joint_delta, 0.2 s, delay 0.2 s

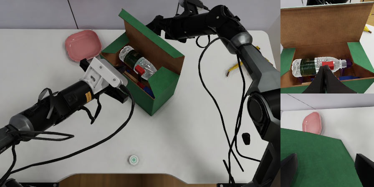R joints 15 116 -97 45 48 -13, 481 -63 208, 35 65 -67, 20 -75 -63, 85. L joints -33 83 -41 33 -15 -27, 335 47 230, 67 -62 -41, -68 -73 0, 0. Camera -5 2 856, 39 -1 -92, 0 -100 1

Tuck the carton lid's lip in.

R553451590516436497501 L504494497499493507500
